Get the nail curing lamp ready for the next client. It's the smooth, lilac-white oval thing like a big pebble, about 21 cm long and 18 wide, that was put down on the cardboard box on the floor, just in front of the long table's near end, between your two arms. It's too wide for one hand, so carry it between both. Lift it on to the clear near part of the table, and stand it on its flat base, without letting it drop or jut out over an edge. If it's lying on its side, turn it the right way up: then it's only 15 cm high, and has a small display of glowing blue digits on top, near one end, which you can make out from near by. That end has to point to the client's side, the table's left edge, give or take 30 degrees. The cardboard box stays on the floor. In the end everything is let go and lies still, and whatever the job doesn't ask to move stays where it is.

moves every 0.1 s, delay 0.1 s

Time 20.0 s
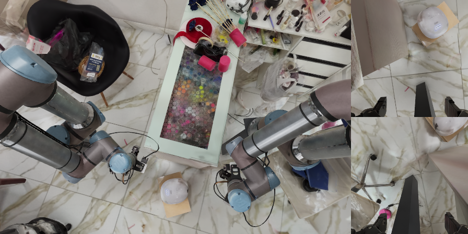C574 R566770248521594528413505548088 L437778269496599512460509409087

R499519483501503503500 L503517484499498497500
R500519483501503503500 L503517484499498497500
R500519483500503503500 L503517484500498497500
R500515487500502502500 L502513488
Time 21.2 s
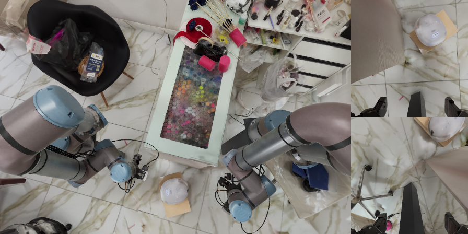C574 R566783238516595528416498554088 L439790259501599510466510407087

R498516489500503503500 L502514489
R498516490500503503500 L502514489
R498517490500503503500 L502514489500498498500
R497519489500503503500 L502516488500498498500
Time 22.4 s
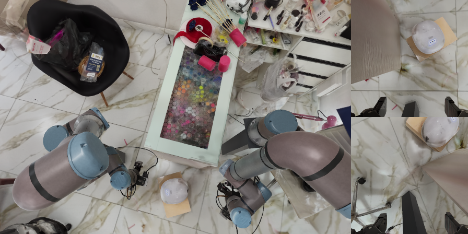C574 R565797230510595528421490561088 L441802251507599509471510405087

R496520491501503504500 L502518489499499497500
R496522491501503504500 L502519489499498497500
R496523491501503505500 L502519488499498497500
R496523491501503505500 L502520488499498497500
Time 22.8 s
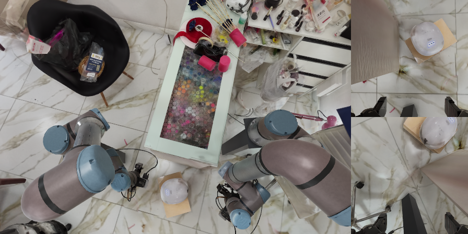C574 R564802228508596528423488563088 L441806248509599508472510405087

R496523491500504505500 L502520488499498497500
R496523491500504504500 L501520488499498497500
R497518493500503503500 L501516490
R496518493500503503500 L501516491
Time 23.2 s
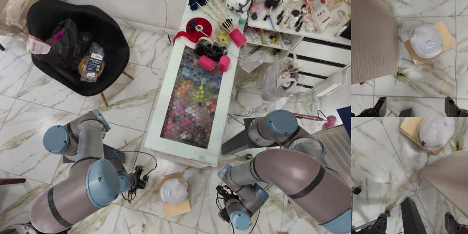C574 R563807226505596528425484565088 L441810245511599508474510404087

R496519493501503504500 L501516491499499497500
R496521493501503504500 L501518490499499497500
R495522492501503505500 L501519490499499497500
R495523492501503505500 L502520489499499497500
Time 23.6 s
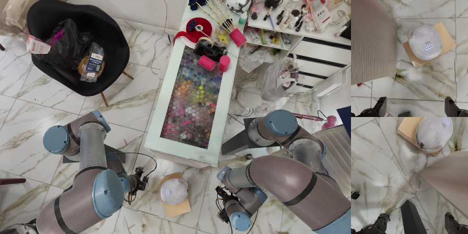C574 R562812224503596529428482567088 L442814243513599507475510404087

R495523492501504505500 L502521489499499497500
R495524492500504505500 L502521489499498497500
R495524493500504505500 L501521489499498497500
R497519494500503504500 L501516492499499497500
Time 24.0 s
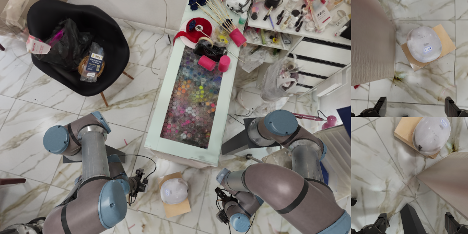C574 R561817223500596529430479569088 L442819241515599506476510403087

R496519495500503504500 L501517492499499497500
R496519495501503504500 L501517492499499497500
R496521495501503504500 L501519492499499497500
R495522494501503505500 L501520491499499497500
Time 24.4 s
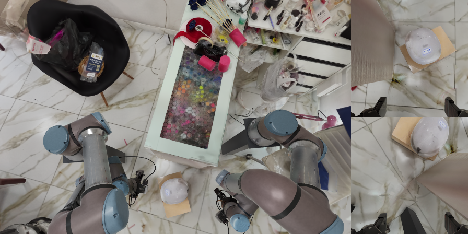C574 R560822221497596529433476570088 L442823239517598506477510403087

R495523494501503505500 L501521491499499497500
R495524494500504505500 L501521491499499497500
R495524494500504505500 L501522491499498497500
R495524494500504505500 L501522491499498497500
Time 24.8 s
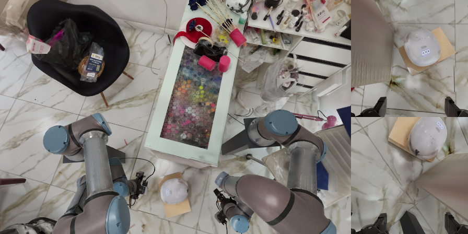C574 R559827220494595530436473572088 L442828237520598505478510403087

R496519495500503504500 L501517493499499497500
R495519496501503504500 L501517493499499497500
R495519496501503504500 L501517493499499497500
R495521496501503505500 L500519493499499497500
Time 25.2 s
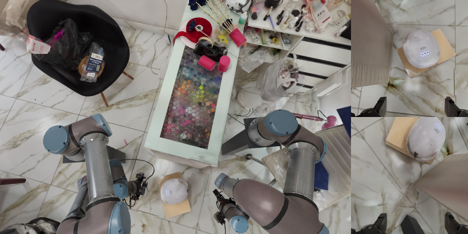C574 R558832219491595530439471574088 L443833235522597505480509403087

R494523496500503505500 L500521493499499497500
R494524496500504506500 L500522493499499497500
R494524496500504506500 L501522493499499497500
R494524496500504506500 L501522492498499497500
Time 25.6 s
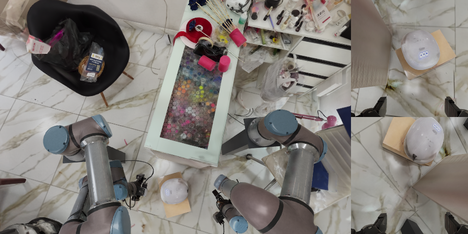C574 R556837218488594531442468575088 L443838233524597504481509402087

R494524495501504506500 L501522492498499497500
R496519496501503504500 L501517494499499497500
R496519497501503504500 L500518494499499497500
R495520497500503504500 L500518495499499497500
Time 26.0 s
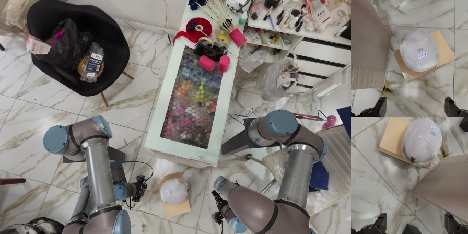C574 R555843216485594531446465577088 L443843232527596503482509402087

R495521497500503505500 L500520494499499497500
R494523497500504505500 L500521494498499497500
R494524497500504506500 L500522494498499497500
R494524497500504506500 L501522494498499497500
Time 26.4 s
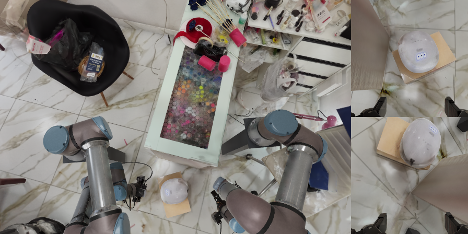C574 R554848216482593532450464578088 L443847230529596503483508402087

R494524497500504506500 L501523494499499497500
R494524497500504506500 L501523494499499497500
R495519497500503505500 L500518495499499497500
R495519498500503505500 L500518495499499497500
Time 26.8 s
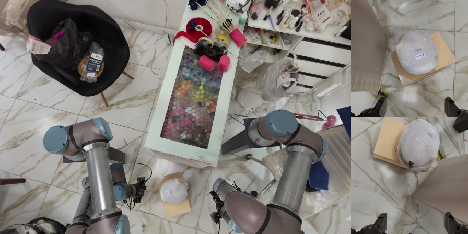C574 R552853215479592533454461580088 L443853229531595502484507402087

R495519498501503505500 L500518495499499497500
R494521498501503505500 L500520495498499497500
R493523498501504506500 L500521495498499497500
R493524498500504506500 L500522495498499497500
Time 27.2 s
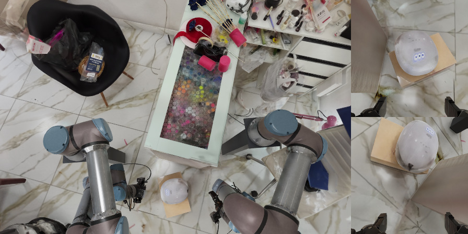C574 R551858214476591533458459581088 L443857228533594501485507401087

R493524498500504506500 L501522495498499497500
R493524498500504506500 L501523495498499497500
R493524498500504506500 L501523496499499496500
R495519499500503505500 L500518497499499497500
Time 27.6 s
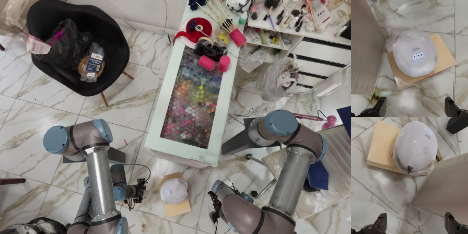C574 R549863214472590534463457582088 L443862227536593500486506401087

R495519499500503505500 L500518497499500497500
R495520499500503505500 L500518497499500497500
R494521499500503505500 L500520497498500497500
R493523499500504506500 L500521496498499497500
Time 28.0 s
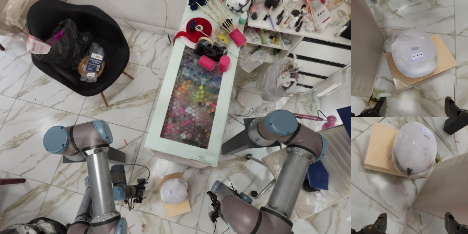C574 R548868213470589535467456583088 L443867226538592500486505401087

R493524499500504506500 L500522496498499497500
R493524499500504506500 L501523496498499497500
R493524499500504507500 L501523496498499497500
R493524499500504507500 L501523497498499497500
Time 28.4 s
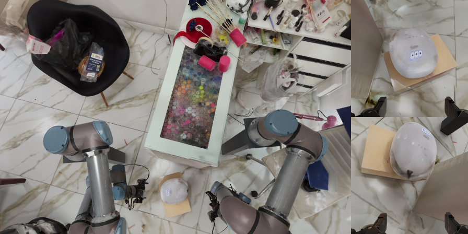C574 R546873213466587536472454584088 L443872225540591499487504401087

R494519499500503505500 L500518497499499497500
R494519500500503505500 L500518498499499497500
R494519500500503505500 L500519498499499497500
R494521501500503506500 L501521498499500497500
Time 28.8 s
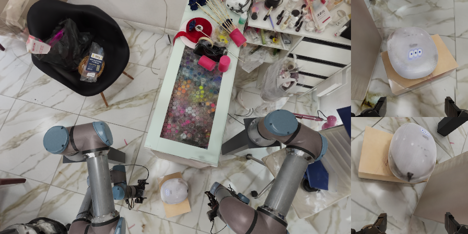C574 R544878213463585537477453585088 L443877224543590498488503401087

R493522501500504506500 L501522498498500497500
R493523501500504506500 L501523498498500497500
R492524500500504507500 L501523498498499497500
R492524500500504507500 L501523498498499496500
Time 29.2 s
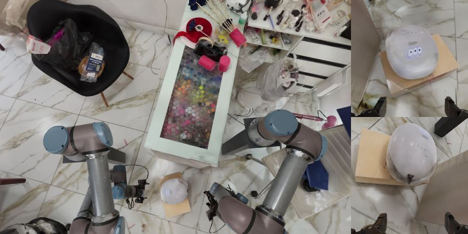C574 R543883213460584538482452586088 L444882224545589497488503401087

R492524500500504507500 L501523498498499496500
R494519501500503505500 L501518498498499497500
R494519501500503505500 L501518499498500497500
R494519502500503505500 L501518499498500497500
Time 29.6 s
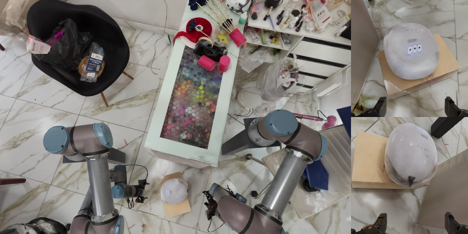C574 R541889212457581539487452587088 L444887223547588496489501401087

R493521502500504506500 L502520499498500497500
R492522502500504506500 L502521499498499497500
R492523502500504507500 L502522499498499497500
R492523502500504507500 L502523499498499497500
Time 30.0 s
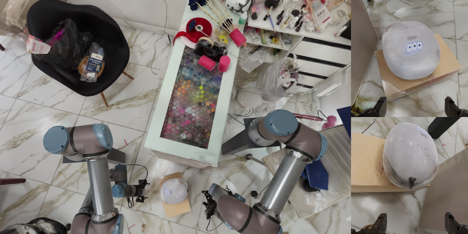C574 R539893213454580540492451587088 L444892223550587495489500401087

R492524502500504507500 L502523499498499497500
R492523502500504506500 L502523499498499497500
R493519502500503505500 L502518499
R493517502500503505500 L503517499
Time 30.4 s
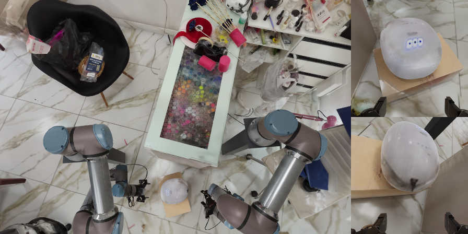C574 R537899213451577541497451587088 L445897223552585494490499400087

R493516503499503505500 L504516500499500498500
R493515503499503505500 L504515500499500497500
R493515503499503505500 L505515500
R493514503500502504500 L505514500
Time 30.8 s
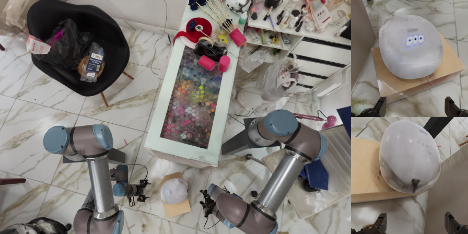C574 R535902213449575542501452588088 L445901222553584493490498400087

R493513503500502504500 L504513500499500498500
R494512503500502503500 L504512500
R494511503500502503500 L504511500
R495510503500502503500 L503509500499500498500
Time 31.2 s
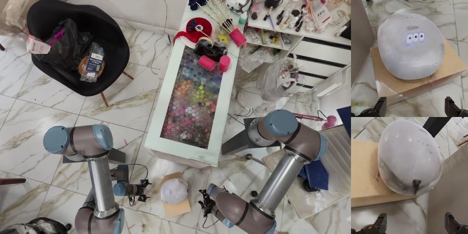C574 R533905214447574543504452588088 L446904222555583492490497401087

R496509503500502503500 L503508500
R496508503 L503508501
R497507503 L502507500
R497507502500501502500 L502506500
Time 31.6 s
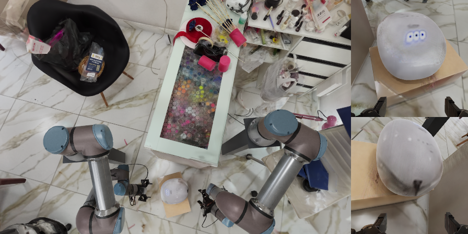C574 R532907214446572543507453588088 L447906222556583492490497401087

R497506502 L502506500499499499500
R497506502 L502505501
R498505502500501502500 L502505501
R498505502 L502504501
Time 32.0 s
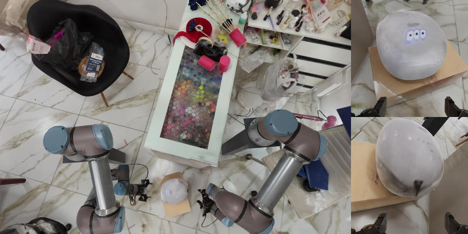C574 R531909214446572543508453588088 L448908222556582491491496401087

R498505502 L502504500
R498504502 L502504500
R498504502500501501500 L502504500
R498504502 L502504501
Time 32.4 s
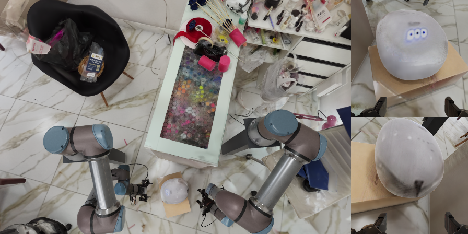C574 R531910214445571544509453588088 L448909222556582491491496400087

R498504502 L502504501500500499500
R498505502500501501500 L502504501
R498505502 L502504501
R499505502500501502500 L501504500
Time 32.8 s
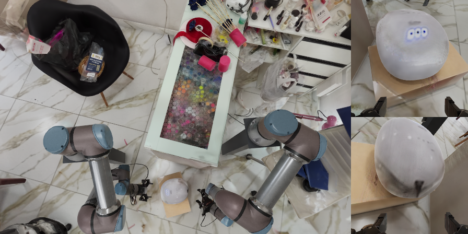C574 R530911215445571544510453588088 L448909222557582491491496400087

R499503502 L501503500
R500502502 L501502500
R500502501
hold
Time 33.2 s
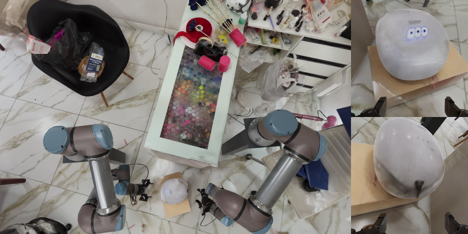C574 R530911215444570544511454588088 L449910222557582491491496400087

hold
hold
hold
hold
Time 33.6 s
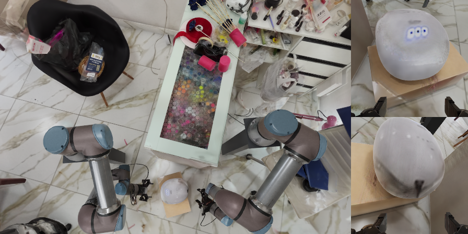C574 R530912215444570544511453588088 L449910222557582491491496400087

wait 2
R497504502 L502505500
R495509504 L505511499
R494510505 L505512499
R492513506 L507515498499500500500
R490515507 L508517498
R491514506 L508516498
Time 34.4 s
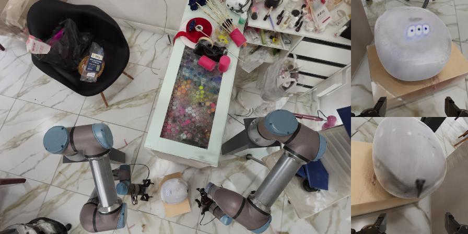C574 R529914216444570544511453588088 L450913222557582491491496400087

R490515507499500499500 L509517498
R489515507 L511518498
R490513506 L509515498
R488514506 L511516498
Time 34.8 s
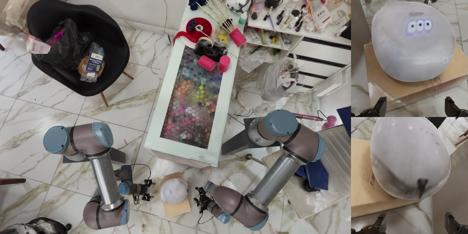C574 R526918217444570544511454588088 L452917222557581491491495401087

R487514506 L512516498500501500500
R488512506 L511514498
R488512506 L512514498
R488511505 L512513498
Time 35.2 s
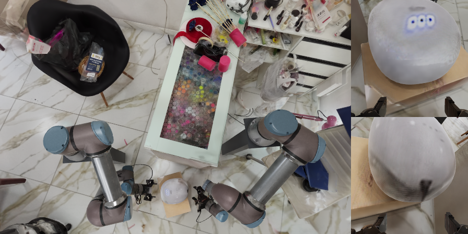C574 R524921219445571544511454588088 L455921221557581491491495401087

R487510505 L512512498
R489508504 L510509499
R489507504 L510508499
R490506503 L510507499
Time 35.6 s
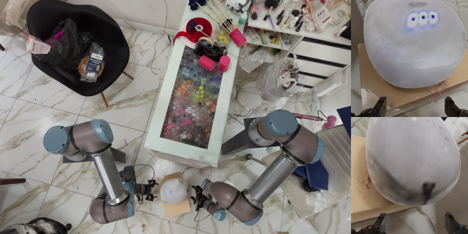C574 R521923220445571544511454588088 L458924221557581490490495401087

R490506503 L510506499
R490505503 L509506499
R490505502 L509505499499500500500
R491504502 L508504499
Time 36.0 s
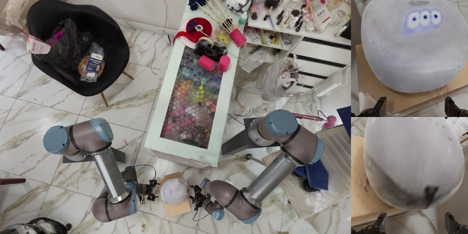C574 R519925221445571544511454588088 L460925221557581490490495401087

R491503502 L508504499
R492502501 L507503499
R492501501 L507502499
R493501501 L506502499
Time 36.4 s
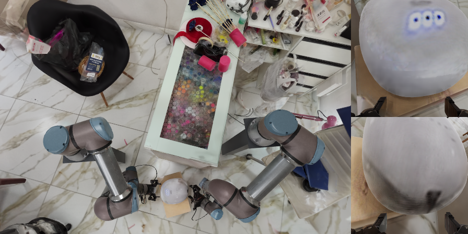C574 R517925221445571544511454588088 L462926221557581490490494401087

R494501501 L505501499
R494501501 L505501499
R495501501 L504501499
R495501501 L504501499
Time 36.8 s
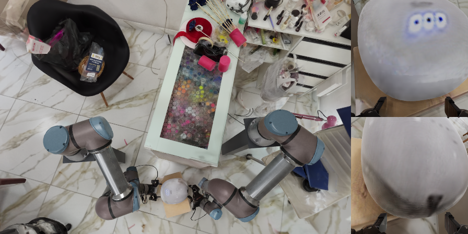C574 R515926221445571544511454588088 L464926221558581490490494401087

R495500500 L504500499
R496500500 L503500499
R496500500 L503500499
R496499499 L502500499
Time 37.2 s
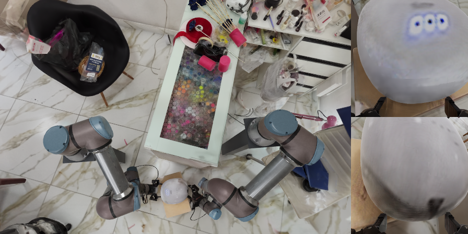C574 R514926221445571544511454588088 L465926221557581490490494401087

R496499499 L502499498
R496498499 L502499498
R496498499 L502499497
R496498498 L502498497
R495497498 L502498496
R496497498 L501498497
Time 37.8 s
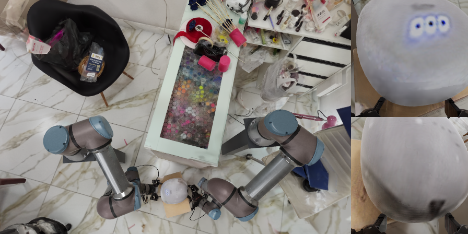C574 R513926221445571544511454588088 L465926221557581490490495401087

R496497497 L501499497
R496498498 L501499498
R497498498 L500499498
R497498498 L500499498
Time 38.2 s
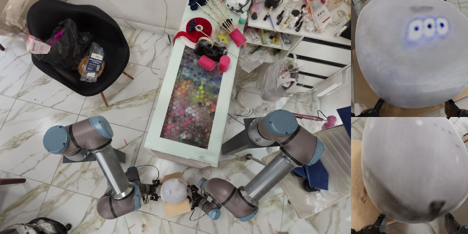C574 R513925221445571544511454588088 L466926221557581490490494401088

R497498498 L500499498
R498499499
R498499499
hold
R498498499 L501499498
R497498498 L502499498
R496498498 L502499498
R496498498 L502499498
R495497498 L503498498
R495495497 L503497497
R495494497 L503495497
R495492497 L503493497
R495491498 L503492498
R495491498 L504491498
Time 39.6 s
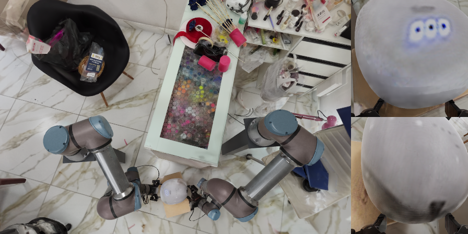C574 R512925220445571544510454588088 L465926220556582490490495401088

R495492498 L504493498
R495494498 L504494498
R495495498 L504495498
R495496498 L504496498
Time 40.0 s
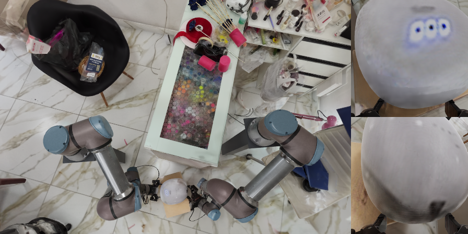C574 R512924221445571544510453588088 L465925220556582490490495401088

R495496498 L503496498
R495496497 L503497498
R495496497 L503497497
R495496497 L504497497
R495493497 L503494498
R496490497499501501500 L504490498
R496483498 L504484498
R497477498 L504478498
R497469498 L505470499499500498500
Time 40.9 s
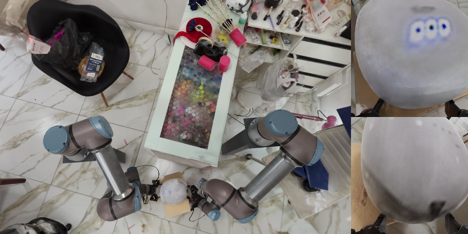C574 R513922221446571544510453588088 L465923220556582490490495401088

R498462498498501501500 L505463499
R499452499 L506453500
R500443499498502500500 L507445500498500498500
R501436499 L508438501498500498500
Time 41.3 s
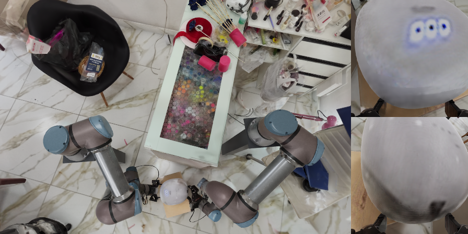C574 R513914220446572544510454588088 L466916220557582489490494401088

R502432500498502500500 L509433501498501498500
R502429500 L509430501497500498500
R503427501497501501500 L510429501497500498500
R503426501 L510428501497500498500
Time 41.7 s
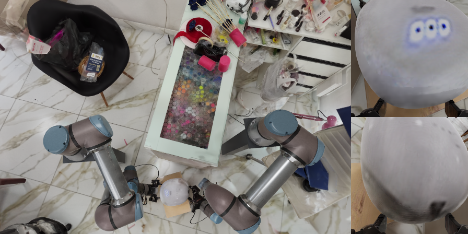C574 R514899221447573544511455588088 L467901221557581488489493401088

R504426501497500500500 L510427501497500497500
R504425501 L510427501498500497500
R504425502 L510427501498500497500
R504426502498500500500 L510427502498499498500
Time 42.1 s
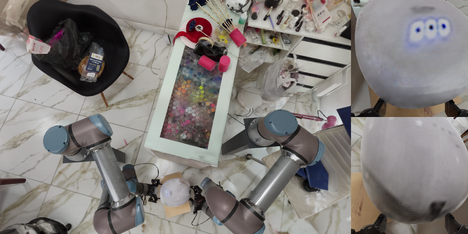C574 R516882221448574543511456589088 L469884222558580487488492401088

R504426503 L511427503497499498500
R505427503497500500500 L511428503497499498500
R505426503 L511428503497499498500
R504426503 L510428504497500498500
